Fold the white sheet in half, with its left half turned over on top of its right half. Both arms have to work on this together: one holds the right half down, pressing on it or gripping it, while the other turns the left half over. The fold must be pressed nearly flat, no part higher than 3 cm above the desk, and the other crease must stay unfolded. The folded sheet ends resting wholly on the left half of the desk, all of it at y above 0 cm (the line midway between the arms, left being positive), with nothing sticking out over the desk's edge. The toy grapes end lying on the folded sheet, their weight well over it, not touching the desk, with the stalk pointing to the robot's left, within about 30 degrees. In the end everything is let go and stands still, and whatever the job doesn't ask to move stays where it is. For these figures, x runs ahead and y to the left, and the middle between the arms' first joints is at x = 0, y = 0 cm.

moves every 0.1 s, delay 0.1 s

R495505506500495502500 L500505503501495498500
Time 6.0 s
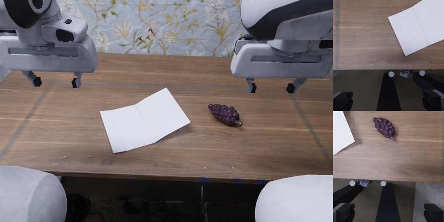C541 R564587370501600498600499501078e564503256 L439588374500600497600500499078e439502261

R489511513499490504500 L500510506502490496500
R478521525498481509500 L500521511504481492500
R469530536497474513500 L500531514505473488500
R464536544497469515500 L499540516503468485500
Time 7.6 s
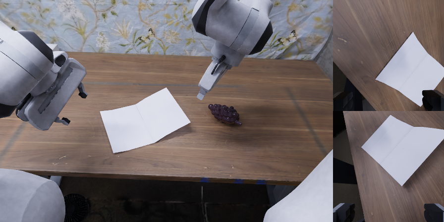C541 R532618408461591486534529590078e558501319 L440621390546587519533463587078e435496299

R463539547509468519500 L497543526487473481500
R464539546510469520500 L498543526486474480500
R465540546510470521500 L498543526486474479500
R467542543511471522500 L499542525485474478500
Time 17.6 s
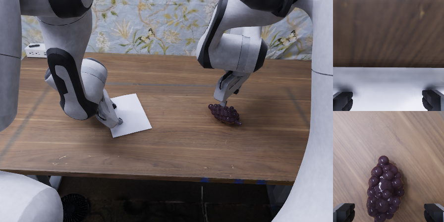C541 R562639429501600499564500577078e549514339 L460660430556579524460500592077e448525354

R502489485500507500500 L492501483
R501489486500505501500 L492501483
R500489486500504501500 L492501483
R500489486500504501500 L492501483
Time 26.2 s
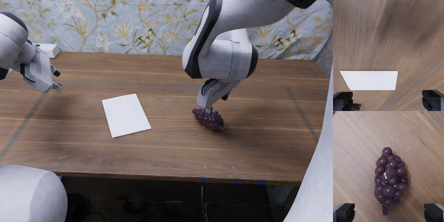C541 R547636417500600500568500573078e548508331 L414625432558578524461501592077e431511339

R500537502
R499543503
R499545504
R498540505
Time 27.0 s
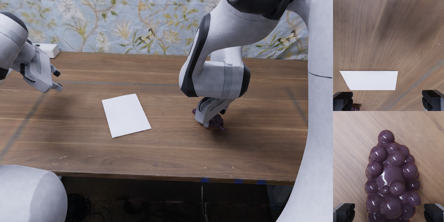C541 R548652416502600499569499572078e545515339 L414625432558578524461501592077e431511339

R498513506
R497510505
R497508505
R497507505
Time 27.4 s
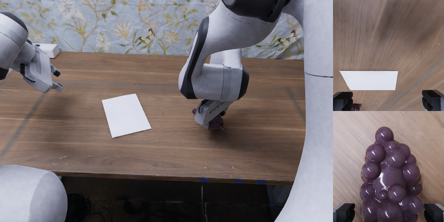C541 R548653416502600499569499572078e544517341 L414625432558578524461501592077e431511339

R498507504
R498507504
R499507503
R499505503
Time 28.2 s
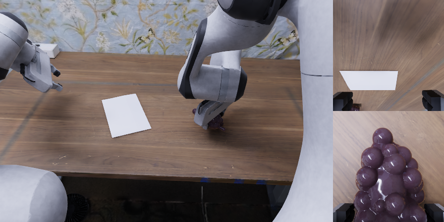C541 R547656418500600499569500573078e544518343 L414625432558578524461501592077e431511339

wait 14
R500499499500500500495
R501499499500500500495
R501500498500500499491
R501500498500500499491
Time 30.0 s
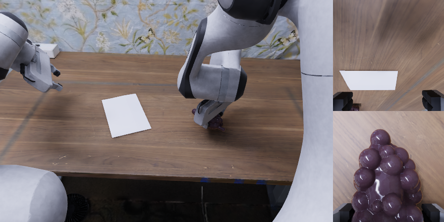C541 R547655418500600499569500573072e544518343 L414625432558578524461500592077e431511339

R501500498500500499495
R501500499500500499495
R500486499500500499495
R500473500500500499506
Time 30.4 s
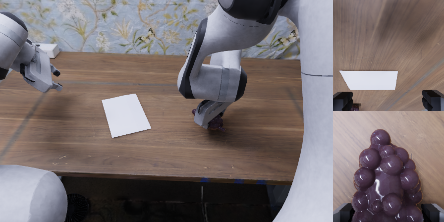C541 R547655417500600499569500573071e544517342 L414625432558578524461500592077e431511339

R491455501500506500500
R482441500499512500500
R469452500498521500500
R459468501498527500500
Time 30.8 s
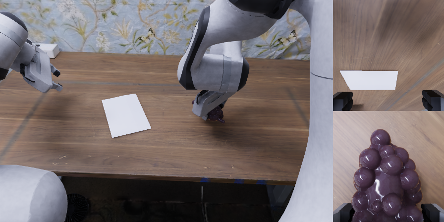C541 R544642420500600502575499566071e544513336 L414625431558578524461500592077e431511339

R453486501497531500500
R453497503497533498500
R453501508497535498500
R453502513497535498500
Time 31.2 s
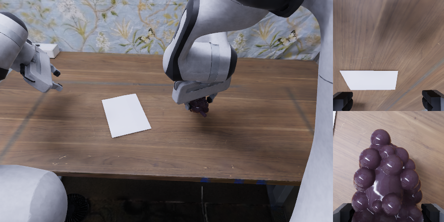C541 R529637418498600502592501538071e541510331 L414625431558578524461500592077e431511339

R453504516497536498500
R453505518497536498500
R452506518497536498500
R450507518497536498500
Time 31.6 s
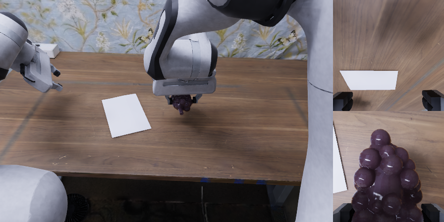C541 R515636420499600501600501504071e535512330 L414625431558578524461500592077e431511339

R449507518498536498500
R449507518498537499500
R449506518498537499500
R449506518497536498500
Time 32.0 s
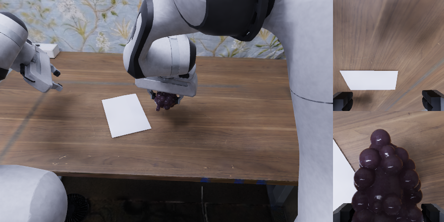C541 R502636422498600501596502472071e528516330 L414625431558578524461500592077e431511339

R449506518497536498500
R448506519498536498500
R448507519498536498500
R447508518498536498500
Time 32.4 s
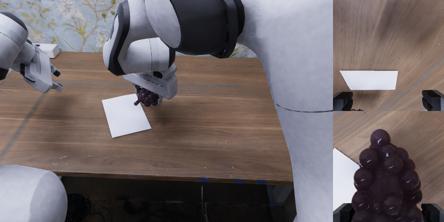C541 R486635425498600501577502436071e520521330 L414625431558578524461500592077e431511339

R447508517498536498500
R447508517498536498500
R447508517498536498500
R446508517498535498500
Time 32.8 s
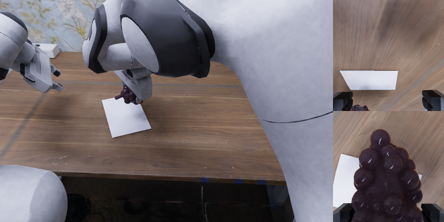C541 R471635427497600501549502413071e513528330 L414625431558578524461500592077e431511339

R452522516498531498500
R458536515498526497500
R472549512498517497500
R483556510498510497500
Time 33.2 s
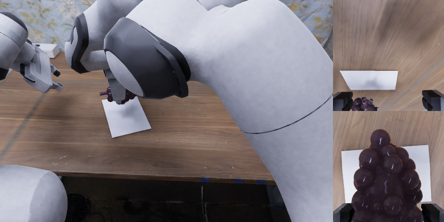C541 R460638429497600501526502403071e508535332 L414625431558578524461500592077e431511339

R490551507498505498500
R492542507499503499500
R493529508
R493520508
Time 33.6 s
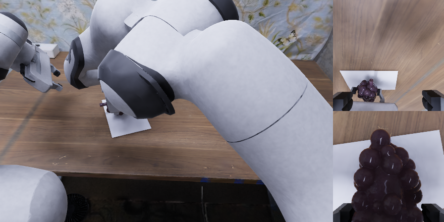C541 R459651430501600500520500402071e504544334 L414625431558578524461500592077e431511339

R492513507
R492510506
R493509505
R493510505
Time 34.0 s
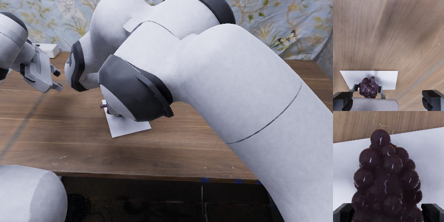C541 R459652430501600500520500402071e504546335 L414625431558578524461500592077e431511339

R494510504
R495510504
R497508503
R498504502
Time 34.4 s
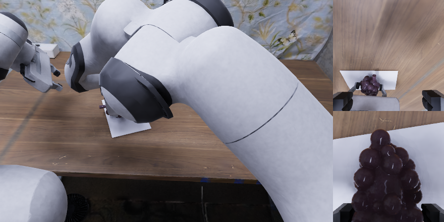C541 R457654431500600500519500402071e503547336 L414625431558578524461500592077e431511339

hold
hold
hold
hold
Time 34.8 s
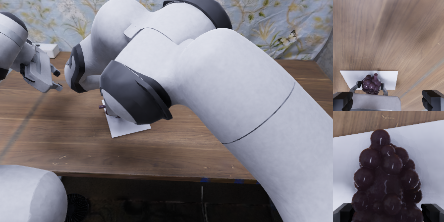C541 R457654432499600500519500402071e503549336 L414625431558578524461500592077e431511339

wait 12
R500501499499500500514
R500501499499500500507
R500501499499500500506
R500498502
R500496503
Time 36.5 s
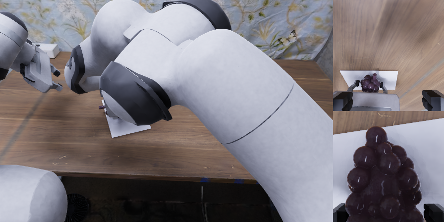C541 R457656431500600498519498402077e503549337 L414625431558578524461500592077e431511339

R499495504
R499484503
R499474503
R503455501
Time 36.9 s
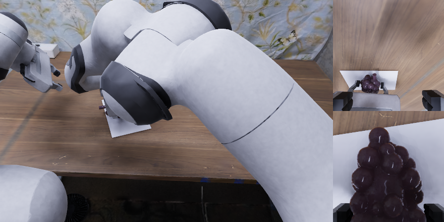C541 R456654432499600499519499402077e504548336 L414625431558578524461500592077e431511339

R507439499
R525436496
R544440493
R556453489500499497500
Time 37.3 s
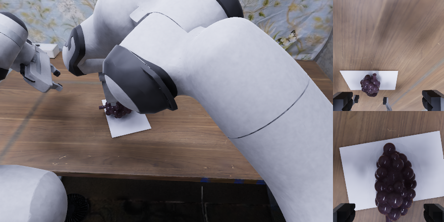C541 R459638435497600500518501402077e507540335 L414625431558578524461500592077e431511339

R561463485499498497500
R553473482499497497500
R544479482499497497500
R532484483500497498500
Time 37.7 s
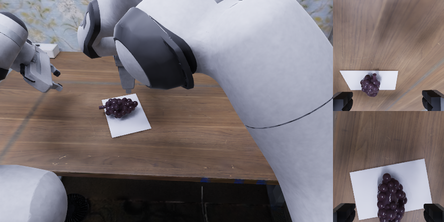C541 R473628435498600499516500401077e513530333 L414625431558578524461500592077e431511339

R524488485500497498500
R517493487501496498500
R512495489501496498500
R509497490502496498500
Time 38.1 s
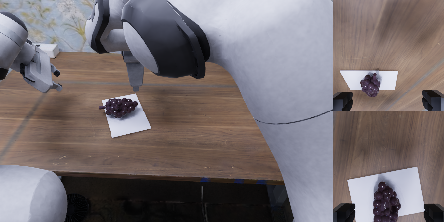C541 R477626433497600498516498401077e515527331 L414625431558578524461500592077e431511339

R508498492502497497500
R507498492502497497500
R507497493502497497500
R505497494502497498500
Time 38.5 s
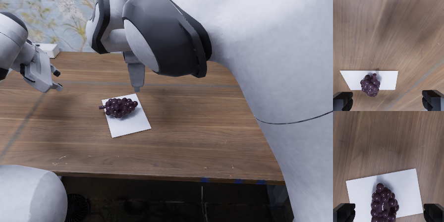C541 R478626433499600498518498402077e516526331 L414625431558578524461500592077e431511339

R504497496
R503498498
R502500499
hold
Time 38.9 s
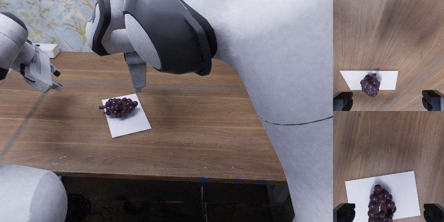C541 R479625431500600499520500402077e516524329 L414625431558578524461500592077e431511339

hold
R499501502
R499501502
R499501502
R499501502
R499501502
R499501502
R499501502
R499501502
R499501502
R499501502
R499501502
R499501502
R499501502
R499501502
R499501502
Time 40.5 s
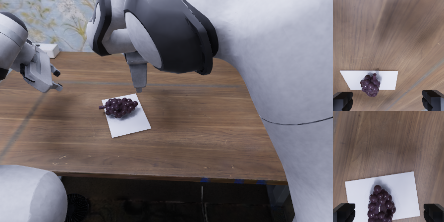C541 R479625431500600500520500402077e516524329 L414625431558578524461500592077e431511339

hold
hold
hold
hold
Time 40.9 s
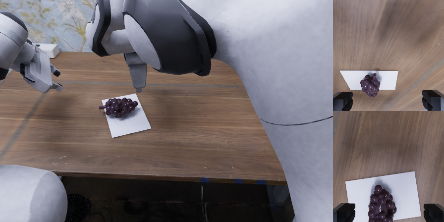C541 R479626431500600500520500402077e516524329 L414625431558578524461500592077e431511339

hold
hold
hold
hold
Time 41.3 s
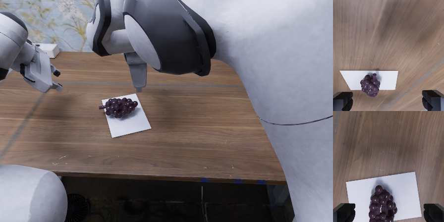C541 R479625432500600500520500402077e516524329 L414625431558578524461500592077e431511339

done
